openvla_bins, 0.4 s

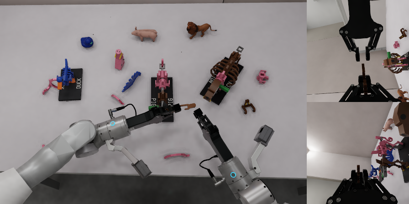R 118 31 725, -49 -83 26, 7 26 96, 15. L 64 17 732, 94 -33 2, 7 25 96, 6. Camera 848, -1 -41 -91

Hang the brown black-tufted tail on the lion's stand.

123 119 131 128 128 128 52 128 128 128 128 128 128 0
